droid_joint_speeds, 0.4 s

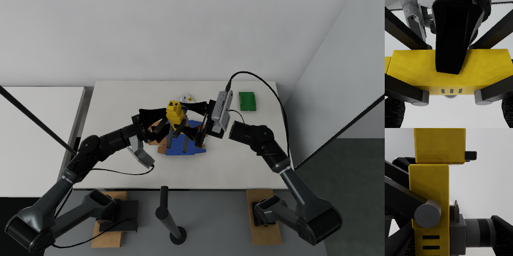R joints 26 66 -60 -79 -45 71, 185 8 450, 28 96 5, 95 -29 14, 65. L joints -31 52 -48 73 -43 15, 177 55 440, 36 -92 17, 9 -15 -99, 94. Camera -160 -27 1014, 48 1 -88, 3 -100 0

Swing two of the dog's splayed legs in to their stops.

[-0.01, 0.01, 0.00, -0.01, -0.03, 0.00, 0.51, 0.01, -0.01, 0.00, 0.02, 0.01, -0.04, 0.41]
